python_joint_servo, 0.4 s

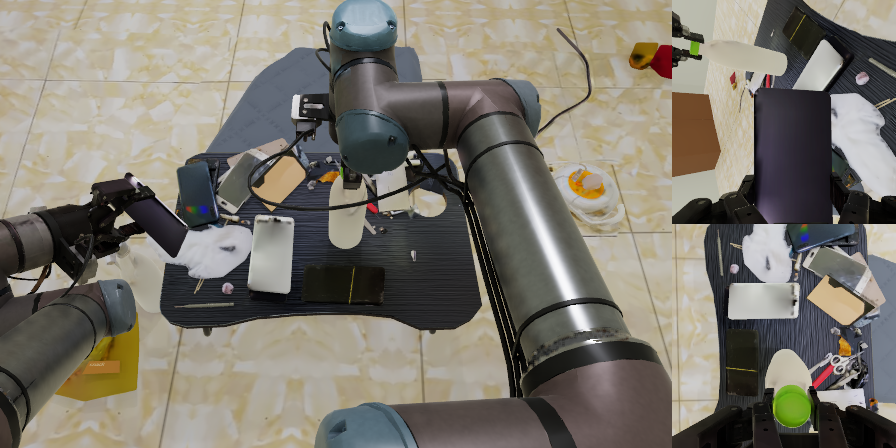R joints 95 -84 99 -105 -90 96, 509 -47 233, 0 0 -100, 100 0 0, 35. L joints 104 -87 141 -183 -133 -48, 448 295 189, 61 -55 -57, -43 38 -82, 71. Camera 31 -25 967, 46 0 -89, 4 -100 2
right.servo_j([1.667, -1.460, 1.721, -1.832, -1.562, 1.677])
right.gripper.move(0.035)
left.servo_j([1.817, -1.512, 2.467, -3.185, -2.325, -0.844])
left.gripper.move(0.071)

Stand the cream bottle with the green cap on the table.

right.servo_j([1.663, -1.453, 1.740, -1.856, -1.562, 1.674])
right.gripper.move(0.058)
left.gripper.move(0.031)
